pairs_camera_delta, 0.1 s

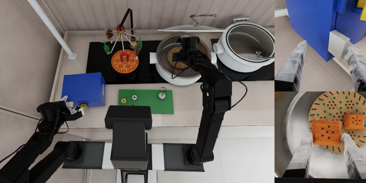R 237 -210 837, -5 -34 94, 100 -9 2, 43. L -355 57 745, -5 -49 87, 7 86 50, 57. Camera 844, -1 -37 -93

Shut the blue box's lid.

R: position x=+3 y=-8 z=+34 rotation rx=+0.2 ry=+0.4 rz=+1.0 grip=-12 | L: position x=+1 y=+5 z=+6 grip=-2
